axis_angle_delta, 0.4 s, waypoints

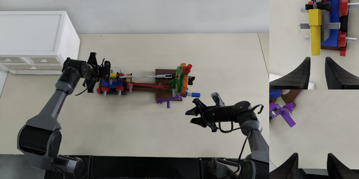R 206 -197 137, 12 63 -77, -61 -56 -56, 37. L 381 208 188, 36 -11 -93, -93 6 -37, 18. Camera -11 4 989, 37 5 -93, 2 -100 -4

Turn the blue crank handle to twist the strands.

right position: 6.0 -3.4 1.1; rotation: 0.44 0.21 -0.87 27.6; gripper: 3.8
left position: 0.2 -0.1 0.1; rotation: -0.53 -0.26 0.81 0.9; gripper: 1.8
